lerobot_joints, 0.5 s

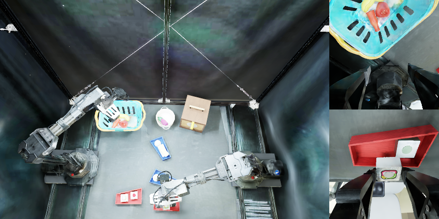R joints 16 29 -7 15 66 97, -194 -19 63, -23 -4 -97, 8 -100 2, 37. L joints 47 -11 9 0 94 -3, 209 284 254, -2 2 -100, -66 -75 0, 62. Camera -222 7 1252, 43 -1 -90, 1 -100 2
{"right_j1.pos": 15.9, "right_j2.pos": 28.9, "right_j3.pos": -7.2, "right_j4.pos": 14.7, "right_j5.pos": 66.1, "right_j6.pos": 96.6, "right_grip.pos": 60, "left_j1.pos": 47.4, "left_j2.pos": -11.4, "left_j3.pos": 8.7, "left_j4.pos": 0.4, "left_j5.pos": 93.9, "left_j6.pos": -2.6, "left_grip.pos": 100}

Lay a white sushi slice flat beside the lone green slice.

{"right_j1.pos": 15.0, "right_j2.pos": 31.6, "right_j3.pos": -13.0, "right_j4.pos": 14.3, "right_j5.pos": 68.5, "right_j6.pos": 97.7, "right_grip.pos": 48, "left_j1.pos": 47.4, "left_j2.pos": -11.4, "left_j3.pos": 8.7, "left_j4.pos": 0.4, "left_j5.pos": 93.9, "left_j6.pos": -2.6, "left_grip.pos": 100}
